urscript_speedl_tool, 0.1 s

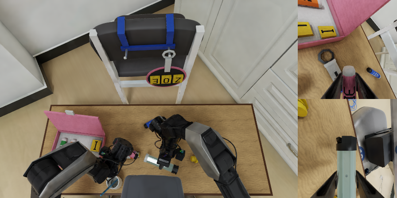R 36 901 99, -20 87 -46, -28 -50 -82, 32. L -136 886 160, 5 86 50, 45 -47 76, 23. Camera 1276, -2 91 41, 100 2 0

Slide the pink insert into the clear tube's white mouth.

speedl(in_tool([0.000, 0.000, 0.000, 0.00, 0.00, 0.00]), a=5) # right
rq_move(212) # right
speedl(in_tool([-0.064, -0.007, 0.001, 0.01, 0.07, -0.25]), a=5) # left
rq_move(232) # left
